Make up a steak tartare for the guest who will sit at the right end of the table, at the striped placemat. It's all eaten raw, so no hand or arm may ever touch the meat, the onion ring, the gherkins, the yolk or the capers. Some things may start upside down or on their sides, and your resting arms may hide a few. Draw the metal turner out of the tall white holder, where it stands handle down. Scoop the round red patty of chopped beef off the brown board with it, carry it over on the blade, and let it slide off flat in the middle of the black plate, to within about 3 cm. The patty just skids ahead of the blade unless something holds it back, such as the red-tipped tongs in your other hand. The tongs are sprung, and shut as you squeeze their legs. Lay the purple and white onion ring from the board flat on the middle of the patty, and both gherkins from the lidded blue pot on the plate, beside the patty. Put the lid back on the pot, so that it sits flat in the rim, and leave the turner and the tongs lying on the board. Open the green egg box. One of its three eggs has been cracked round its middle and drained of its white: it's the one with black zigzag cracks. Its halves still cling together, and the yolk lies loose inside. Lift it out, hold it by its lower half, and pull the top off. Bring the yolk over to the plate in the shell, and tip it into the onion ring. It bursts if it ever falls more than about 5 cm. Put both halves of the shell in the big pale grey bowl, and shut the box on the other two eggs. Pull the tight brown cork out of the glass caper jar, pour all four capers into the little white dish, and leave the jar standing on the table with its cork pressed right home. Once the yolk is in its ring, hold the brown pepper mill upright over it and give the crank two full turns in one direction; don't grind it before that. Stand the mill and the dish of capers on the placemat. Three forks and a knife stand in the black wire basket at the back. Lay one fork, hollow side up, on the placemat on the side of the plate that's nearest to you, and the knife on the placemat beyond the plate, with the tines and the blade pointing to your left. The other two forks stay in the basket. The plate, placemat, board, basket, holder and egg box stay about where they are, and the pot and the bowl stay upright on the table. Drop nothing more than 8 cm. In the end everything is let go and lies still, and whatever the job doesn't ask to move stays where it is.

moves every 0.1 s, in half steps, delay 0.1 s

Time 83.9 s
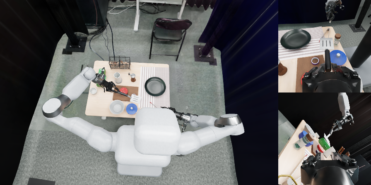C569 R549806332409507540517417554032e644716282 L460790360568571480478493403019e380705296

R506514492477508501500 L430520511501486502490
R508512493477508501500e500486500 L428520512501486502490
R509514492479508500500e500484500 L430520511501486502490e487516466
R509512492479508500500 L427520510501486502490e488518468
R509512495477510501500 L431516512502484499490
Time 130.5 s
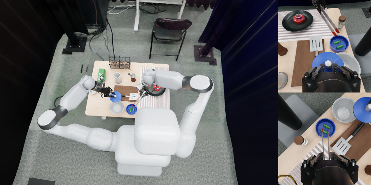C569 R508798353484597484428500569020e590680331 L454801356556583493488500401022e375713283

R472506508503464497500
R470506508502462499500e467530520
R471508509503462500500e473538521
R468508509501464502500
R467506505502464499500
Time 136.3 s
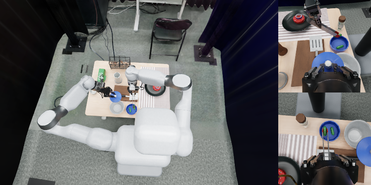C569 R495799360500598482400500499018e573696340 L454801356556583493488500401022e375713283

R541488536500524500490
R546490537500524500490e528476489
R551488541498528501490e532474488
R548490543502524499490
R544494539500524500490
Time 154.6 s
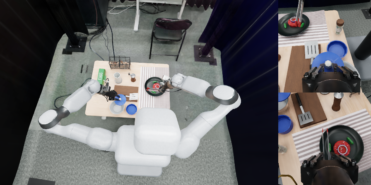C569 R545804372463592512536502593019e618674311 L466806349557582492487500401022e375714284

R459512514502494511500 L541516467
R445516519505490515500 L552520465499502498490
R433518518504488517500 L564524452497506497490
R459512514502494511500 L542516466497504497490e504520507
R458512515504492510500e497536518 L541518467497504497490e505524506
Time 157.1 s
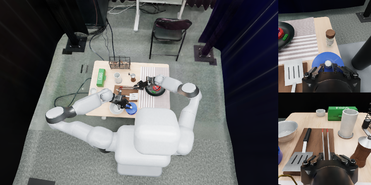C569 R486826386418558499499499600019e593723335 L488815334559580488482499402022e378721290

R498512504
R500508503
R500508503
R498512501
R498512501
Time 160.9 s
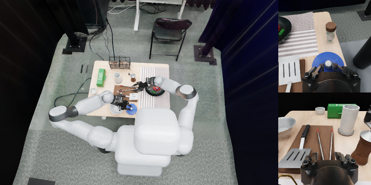C569 R486832387418557500499499600051e591730334 L488824334559580489482500402039e380724293

L497502500498500501505
hold
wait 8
R517478501 L490480501
R533458501 L481460503
R541444504 L472436516
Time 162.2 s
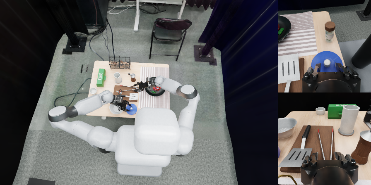C569 R488830387418557500499499600051e593728334 L486823333559580487482498402043e379723292

R537444500 L467424523503500503500
R520468499 L463438543505498512500
R504490499 L468452554504498517500
R498500494 L471462555506498519500
L470466560507500520493
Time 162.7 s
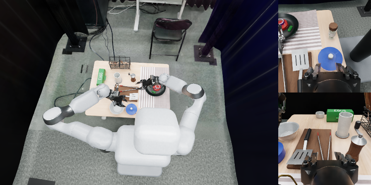C569 R494821387418557500499498600051e600722332 L476808342549587489484497401043e378717291

L467470560506500522493e513502531
L468472564506498519500e515502532
L470478563506498519500
L464484565504498523500
L467484563504498523500
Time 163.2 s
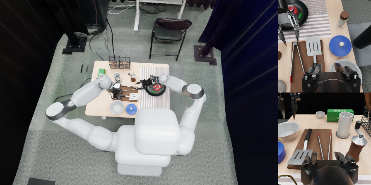C569 R494821387418557500499499600051e600722332 L467803357530595492486496401037e382716299

L464490563506498522500
L461494562504498523500
L463498558504496523500
L466498561504498523495
L463498561503498524495e538460550
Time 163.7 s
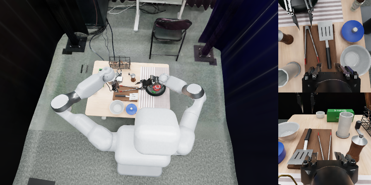C569 R494821387418557500499499600051e600722332 L458802371511599496489497401036e388713310

L463496561504498523500e539454548
L459498562505498524500
L456502562504498526500
L463502558503498524500
L463508558504496523500e552468545
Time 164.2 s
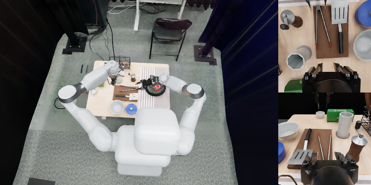C569 R494821387418557500499499600051e600722332 L448802386489599498491497400032e399705322

L462516560504498523500e558468545
L458516558503498524500
L461524555501498523500
L464532553503498521500
L467536544501498520500e560504536
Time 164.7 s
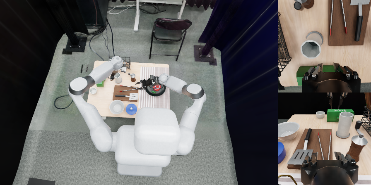C569 R494821387418557500499499600051e600722332 L438808402467595501494499400032e413702333

L478524530500498513500e545492525
L480514525502500511500
L480514528504500510500
L486520523501500510500
L487518516499500508500e534502515
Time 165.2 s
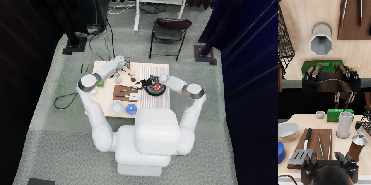C569 R494821387418557500499499600051e600722332 L433812409458591502496500400032e423703338

L491514513e532496512
L489506515500500506500
L491504513
L497510508501500504500
L494512505
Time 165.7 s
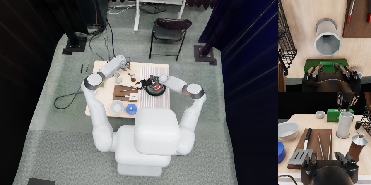C569 R494821387418557500499499600051e600722332 L430814412454589501497500400032e429704341

L495510507500502503500e522498507
L495508507e522494507
L497500505
hold
hold
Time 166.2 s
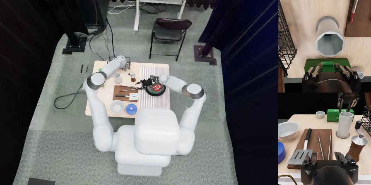C569 R494821387418557500499499600051e600722332 L429816413452588501497500400032e432704342

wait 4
L490518501
L482538500
L469558495
L464566495
L465558496
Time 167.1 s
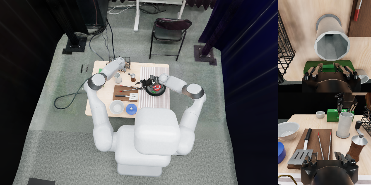C569 R494821387418557500499499600051e600722332 L426824414453588502495500400032e432709342

L472548495
L482522497
L487502498
L492484499
L493474501
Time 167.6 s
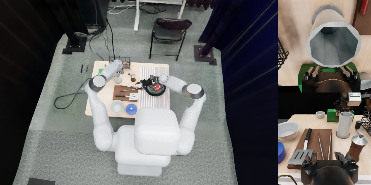C569 R494821387418557500499499600051e600722332 L421831414453588502496499400032e431714342

L490464501
L487460500
L482454500
L477452501
L470456502
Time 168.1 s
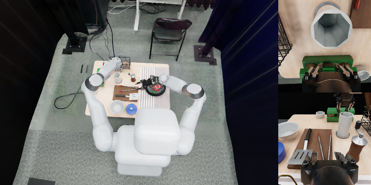C569 R494821387418557500499499600051e600722332 L419821414453588501496500400032e428707341

L466460500
L459466498
L456472501499500498500
L453478501
L450480501e484482490
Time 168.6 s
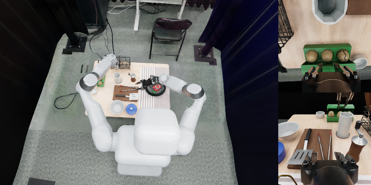C569 R494821387418557500499499600051e600722332 L409812414454589501495499400032e422701338

L452488499e487486491
L452492502502498499500
L455500500
L455504500
L466508500
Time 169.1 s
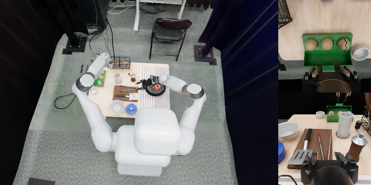C569 R494821387418557500499499600051e600722332 L400810415455589502496500400032e419700336

L469512498
L476512497
L479510497
L500482497
L517454496
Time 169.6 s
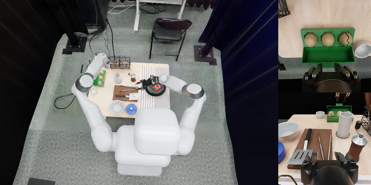C569 R494821387418557500499499600051e600722332 L395812415455589501496500400032e417701336

L530438501
L530438501
L516464500
L503488500
L496502495
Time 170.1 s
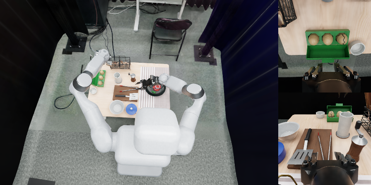C569 R494821387418557500499499600051e600722332 L401800415455589502496500400032e417693334

L496502495
L495500497
L496500498
L496500498
L496500498
L496500498
L496500498
L497502497
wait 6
L514512483500506503504
L531522465501514504500
L546530452500518506513
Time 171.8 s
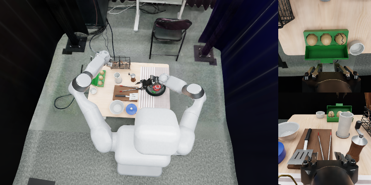C569 R494821387418557500499499600051e600722332 L403803411453588504492500400035e416693333

L547526454500518506511
L543524458498516504507
L525514473498510501500
L520512480500508503511
L520510483503508503511
